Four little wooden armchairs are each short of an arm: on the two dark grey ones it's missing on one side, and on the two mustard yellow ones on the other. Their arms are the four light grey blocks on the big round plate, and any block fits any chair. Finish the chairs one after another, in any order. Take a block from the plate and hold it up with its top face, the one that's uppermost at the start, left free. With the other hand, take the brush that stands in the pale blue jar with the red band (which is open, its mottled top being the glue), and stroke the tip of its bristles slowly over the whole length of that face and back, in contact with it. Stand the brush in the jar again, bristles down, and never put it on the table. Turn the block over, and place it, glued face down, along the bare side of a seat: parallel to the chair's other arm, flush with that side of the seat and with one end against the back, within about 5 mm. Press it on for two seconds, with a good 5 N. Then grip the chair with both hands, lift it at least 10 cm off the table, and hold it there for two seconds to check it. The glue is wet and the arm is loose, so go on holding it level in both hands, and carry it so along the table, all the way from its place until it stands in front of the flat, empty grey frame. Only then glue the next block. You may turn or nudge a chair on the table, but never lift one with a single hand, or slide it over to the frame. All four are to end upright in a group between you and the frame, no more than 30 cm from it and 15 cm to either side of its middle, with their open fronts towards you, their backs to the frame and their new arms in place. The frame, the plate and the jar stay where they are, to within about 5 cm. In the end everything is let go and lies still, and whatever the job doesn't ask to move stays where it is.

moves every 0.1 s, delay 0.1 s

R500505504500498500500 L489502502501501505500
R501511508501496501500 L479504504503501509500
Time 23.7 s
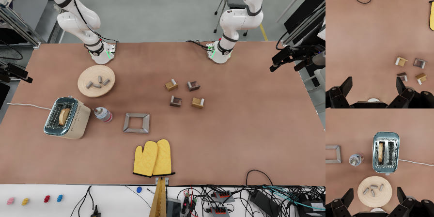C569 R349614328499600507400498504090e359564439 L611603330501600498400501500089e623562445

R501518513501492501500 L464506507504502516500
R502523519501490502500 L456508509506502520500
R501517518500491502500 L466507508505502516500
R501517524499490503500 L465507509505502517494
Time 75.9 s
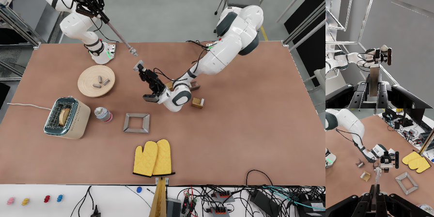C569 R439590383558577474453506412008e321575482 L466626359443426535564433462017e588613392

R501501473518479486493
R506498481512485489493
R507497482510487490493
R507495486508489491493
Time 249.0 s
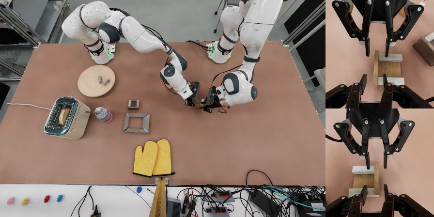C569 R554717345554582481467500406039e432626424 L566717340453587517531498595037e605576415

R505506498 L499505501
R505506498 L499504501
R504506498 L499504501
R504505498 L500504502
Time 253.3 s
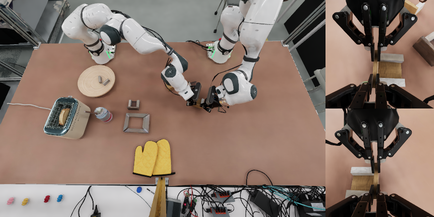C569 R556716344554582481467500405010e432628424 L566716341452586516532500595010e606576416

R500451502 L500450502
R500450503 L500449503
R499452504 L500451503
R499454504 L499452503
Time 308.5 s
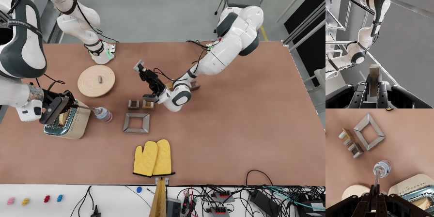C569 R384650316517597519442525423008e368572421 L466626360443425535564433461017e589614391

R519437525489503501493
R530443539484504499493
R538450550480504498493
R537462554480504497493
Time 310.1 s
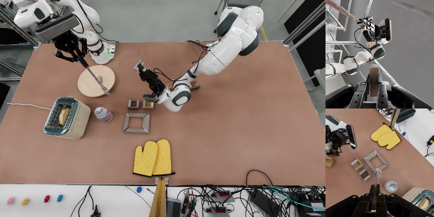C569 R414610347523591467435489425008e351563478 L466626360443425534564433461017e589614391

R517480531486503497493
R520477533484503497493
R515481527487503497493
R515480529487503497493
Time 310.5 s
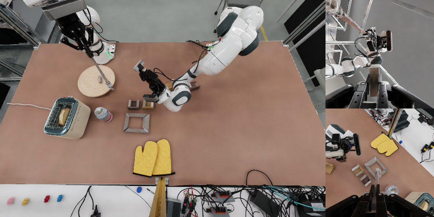C569 R421605354524586456433482428008e348566487 L466626360443425534564433461017e589614391

R515478529486503496493
R518475531484504496493
R513480525487503497493
R512480527487504497493
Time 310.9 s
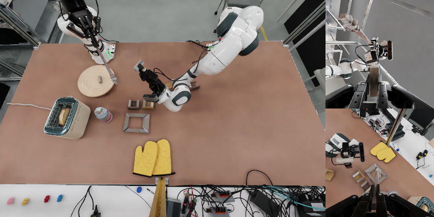C569 R429599362526580446432476431008e346570496 L466626360443425534564433461017e589614391

R513478527486504497493
R516475529484504496493
R510480523487504497493
R509487522489504497493
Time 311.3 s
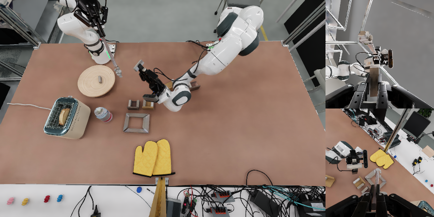C569 R436594370527573437430470435008e345574502 L466626360443425534564433461017e589614391

R507492519492503498493
R509495517493503498493
R508495515493503498493
R506496512494503498493
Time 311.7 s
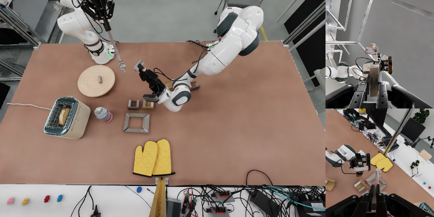C569 R441593377526570433429467438008e346577507 L466626360443425534564433461017e589614391

R503496509495502498493
R501496507496502498493
R500496506496502498493
R500495506496502498493
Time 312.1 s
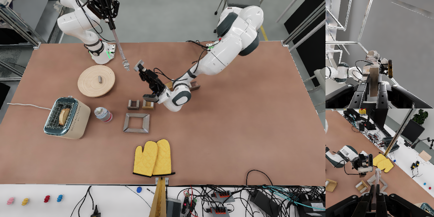C569 R445594379526569432429466439008e346577508 L466626360443425534564433461017e589614391

R500496506496502498493
R501495506496502498493
R498494505496502497493
R496493503496502497493
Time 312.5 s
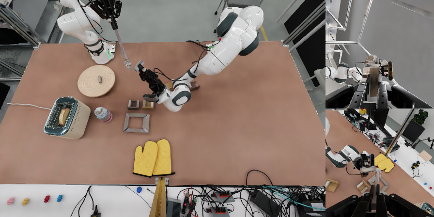C569 R447596381526569432429466439008e347577508 L466626360443425534564433461017e589614391

R494493501496502498493
R493492501497502498493
R493492501496502498493
R494493501497501498493
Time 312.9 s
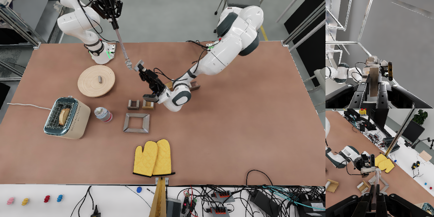C569 R447595381526568431428466439008e347578509 L466626360443425534564433461017e589614391

R495495501
R496498501
R498499499
hold
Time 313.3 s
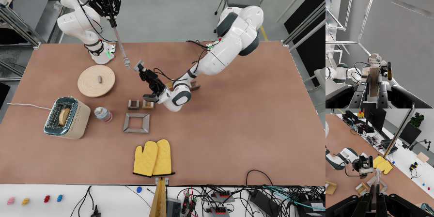C569 R445594382526566429427465441008e346579511 L466626360443425534564433461017e589614391

R501501498
R502501499
R503501500
R504501500
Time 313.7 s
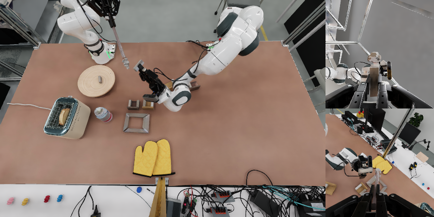C569 R445594382526565429427465441008e346580511 L466626360443425534564433461017e589614391

R504501500
R504501500
R504501500
R504501500
R504501500
R503501500
R503500499
R502500499
hold
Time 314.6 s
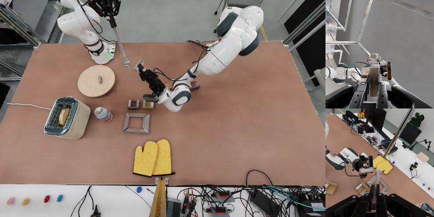C569 R445594382526566429427465441008e345579511 L466626360443425534564433461017e589614391

hold
R500498499
R500497500
R500498500
hold
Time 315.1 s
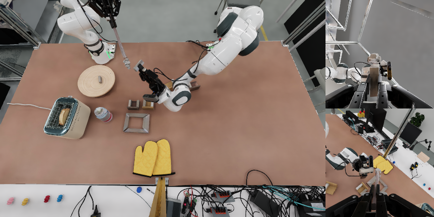C569 R446594382526566429427466441008e345579510 L466626360443425534564433461017e589614391

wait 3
R504502502
R508504504
R510505505
R512506506
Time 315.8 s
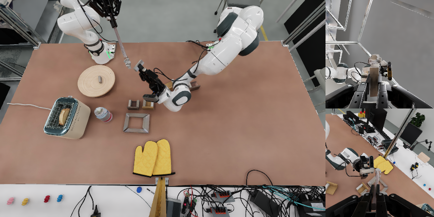C569 R446594382527566430428465440008e346579510 L466626360443425534564433461017e589614391

R512507506
R512506506
R511506506
R511506506
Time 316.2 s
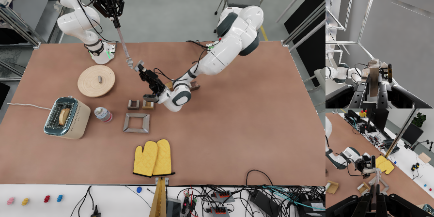C569 R449596384526566430429465440008e346579510 L466627359443426534564433461017e589614391

R511505507
R511505508 L499498501
R511504509 L499498501
R510504510 L499498501
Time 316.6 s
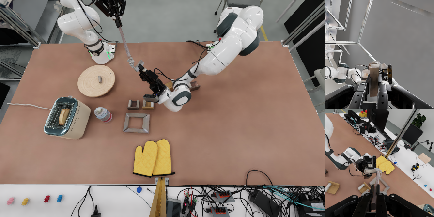C569 R451596385526566429428464440008e346579510 L467627359443425534564433461017e589614391

R510505511 L498498501
R510505512 L498498501
R510505513 L498499501
R509506513 L498499501
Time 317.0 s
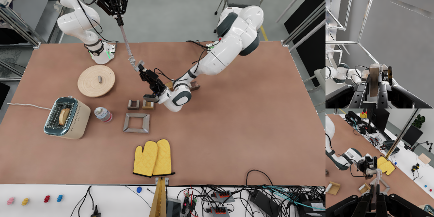C569 R452595386526565429428464440008e347579510 L467627359443425534564433461017e589614391

R509506514
R509506514
R508507515
R508507515
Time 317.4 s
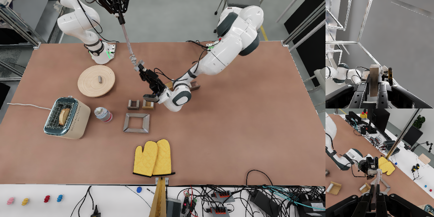C569 R454595388526565429428464440008e347579511 L467626360443425534564433461017e589614391

R508508515
R508508516
R508508516
R507508517
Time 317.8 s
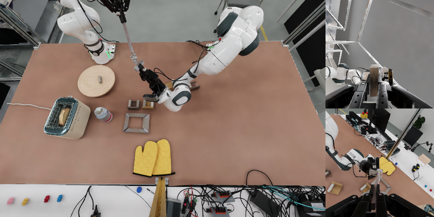C569 R455594390526565429428463440008e347579511 L467626360443425534564434461017e589614391

R507508517
R507508517
R506508518
R506509518
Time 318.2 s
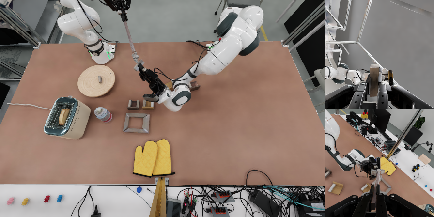C569 R456594391526565429428463441008e347579511 L466626360443425534564434461017e589614391

R506509518
R506508518
R505508519
R505508519
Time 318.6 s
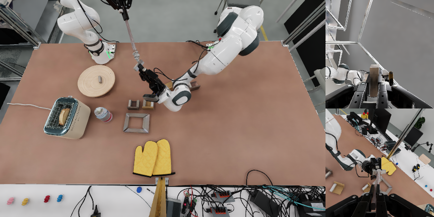C569 R458594393526565429428463441008e347579511 L466626360443425534564433461017e589614391

R504508520
R504508520
R502505521
R499503522
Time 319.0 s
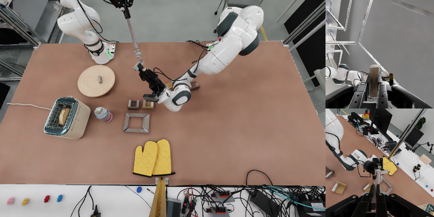C569 R459594395526565429429463440008e347579511 L466626360443426534563433461017e589613392

R492498519504499496493
R484493513507497495493 L502502498
R475489503511492492493 L503503498
R469488496514488491493 L503504498
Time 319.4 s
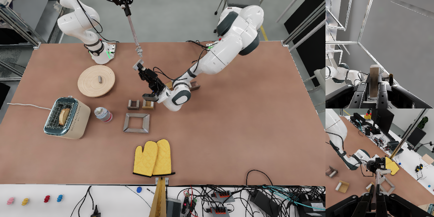C569 R459592398529566431429466438008e344579510 L466625360443426535563433461017e589613392

R467489491517484490493 L503503498
R469493490518482489493 L503503498
R475499489519481489493 L502503498
R482502487519480488493 L502502499
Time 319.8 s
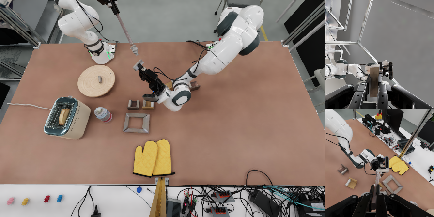C569 R448587392543572446436482425008e334578503 L466626360442426535563433462017e589613392

R488504485519480488493
R491502484519480488493
R493500482518480488493
R495497481518480488493
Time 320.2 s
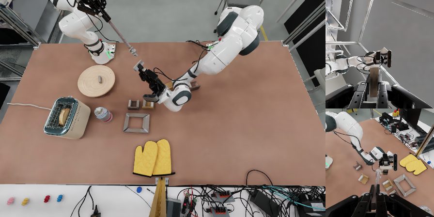C569 R441590384558575468450503414008e326575491 L466626360442426535563433462017e589613392

R498497479518480487493
R500498477518481487493
R504495485513486489493
R506494486510488490493
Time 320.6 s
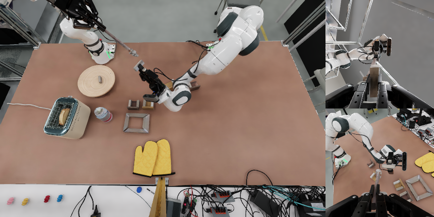C569 R436593375568573492466522409008e324572477 L466627360443426534563433461017e589614391

R507491490508490491493
R505490492507490491493
R504489494506492492493
R504489495504494493493
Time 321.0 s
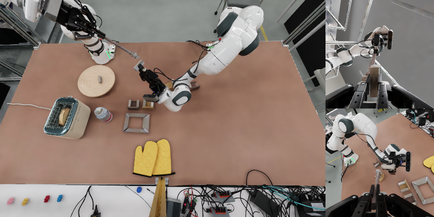C569 R436596369571570504475531408008e327569468 L466626360443426534564433461017e589614391

R505488497503496494493
R506488499502497494493
R506488500502497494493
R505488500502497493493
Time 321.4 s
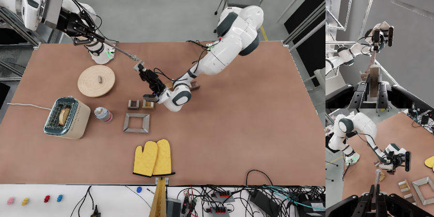C569 R435597366571570506476533408008e329568464 L466626360443425534564433461017e589614391

R505488499502497493493
R505488500501497493493
R505487503501497494493
R506486505501497494493
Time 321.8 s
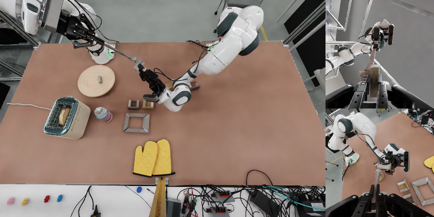C569 R435598363572569507477533408008e330567463 L466626360443425534564433461017e589614391

R506485507501498494493
R506485507501498493493
R506485507502498493493
R506485508502498493493
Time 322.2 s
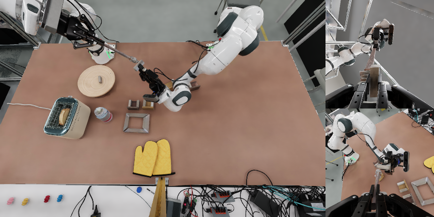C569 R435598363572569507477533408008e330567463 L466626360443425534564433461017e589614391

R504487507501498495493
R502490505501499496493
R501493503
R499496502
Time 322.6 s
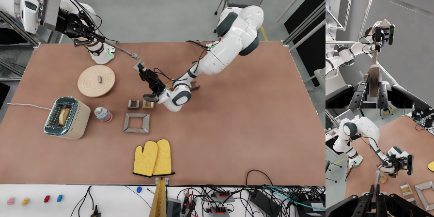C569 R437595364575566509481535408008e330567463 L466626360443425535564433461017e589614391

R498500501
R498502501
R499502501
R500502502
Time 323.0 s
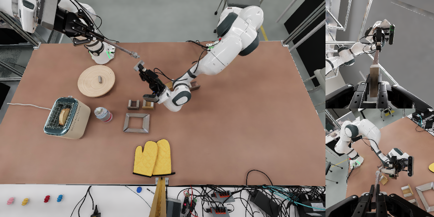C569 R437594364576565509481536408008e330567463 L466626360443425534564434461017e589614391

R500502502
R500502501
R499502501
R499502501
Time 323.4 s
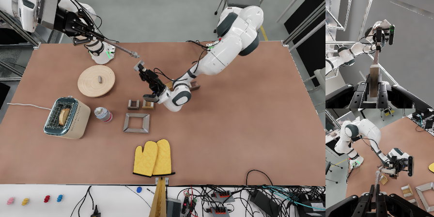C569 R437594365575565509481535408008e330567463 L466626360443425534564434461017e589614391

R499502501
R500502501
hold
hold
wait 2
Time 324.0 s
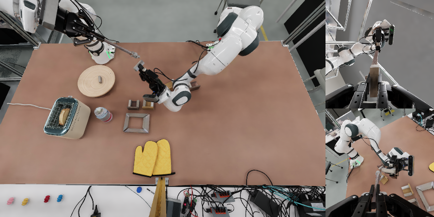C569 R437594365575565510481536408008e330567463 L466626360443425534564434461017e589614391

hold
R503498504498503498493
R506496508496505496493
R506496507495505496493
R504497506496505495493
R501500501499504496493
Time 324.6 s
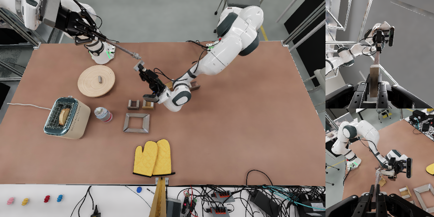C569 R438594365576565505479532408008e330567465 L466626360443425534564434461017e589614391

R500502495500503497493
R500503491501502498493
R500504488
R500505486
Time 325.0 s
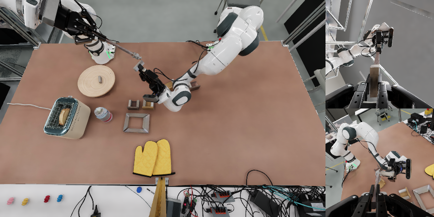C569 R438594365577563503478531408008e328568467 L466627359443425534564433461017e589614391

R501505484
R502504484
R503504483
R503503483
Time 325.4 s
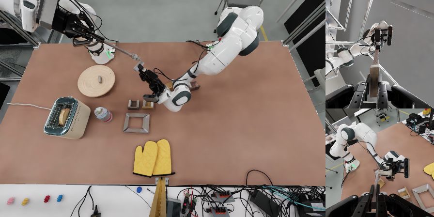C569 R436595363578563502477532408008e328568467 L466627359443426534564433461017e589614391

R502502481
R501502480
R501501479
R501501478
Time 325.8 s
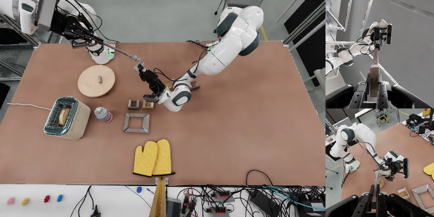C569 R435596362579562502477533408008e328568466 L466627359443426534564433461017e589614391

R501500478
R501500478
R501500478
R501500478
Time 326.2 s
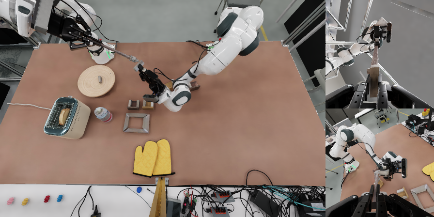C569 R434596360579562502477533408008e328568465 L466627359443426534564433461017e589614391

R501500478
R501499478
R501499479
R501499479
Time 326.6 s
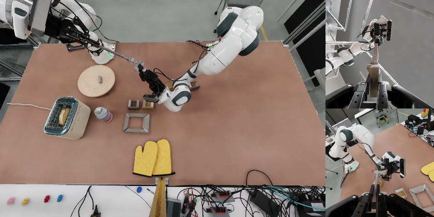C569 R432596358579562502477533408008e329568464 L466626359443425534564433461017e589614391

R501499479
R501499479
R501499480
R501499480
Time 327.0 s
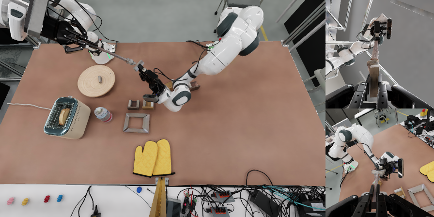C569 R431595355579562502477533408008e330567463 L466626359443425534564433461017e589614391

R501498480
R501498480
R501498480
R501498481
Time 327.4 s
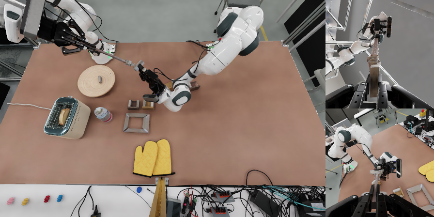C569 R429595353579562502477533408008e330567462 L466626359443425534564433461017e589614391

R501498481
R501498481
R500497482
R499494485
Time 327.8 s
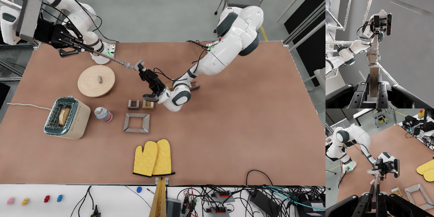C569 R428595351578562501476532408008e331567461 L466626360443425534564434461017e589614391

R497490487 L500502499
R496486496497501502493 L500502499
R495484504494504503493 L500502499
R498484515490509506493
